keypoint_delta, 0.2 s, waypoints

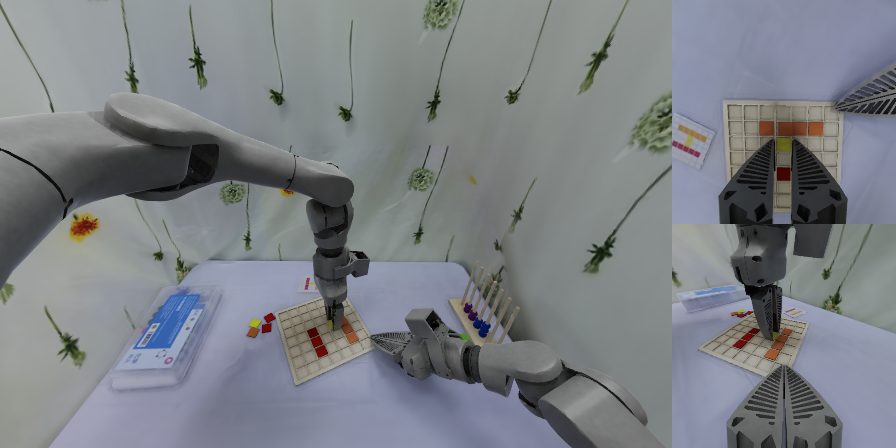R 94 569 393, -60 57 57, 69 -1 73, 0. L -12 568 452, 0 100 0, 42 0 -91, 30. Base. Camera 590, 0 50 87, 100 1 0

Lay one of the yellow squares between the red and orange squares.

R501502500500501498500501498 L500494500501500495500500504 B500500500
